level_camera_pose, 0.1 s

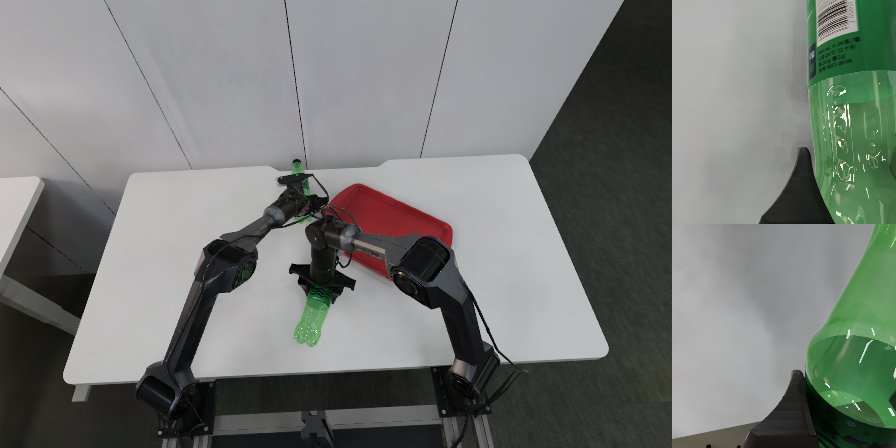R -55 900 372, -8 96 -26, 96 0 -28, 60. L -124 952 683, -2 86 52, 98 -8 17, 59. Camera 987, -2 84 55, 100 2 0
R486725343492596474596500472060 L469738421498586552598492517059

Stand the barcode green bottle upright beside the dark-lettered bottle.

R486725343492596474596500472020 L471729416499584554598490517052
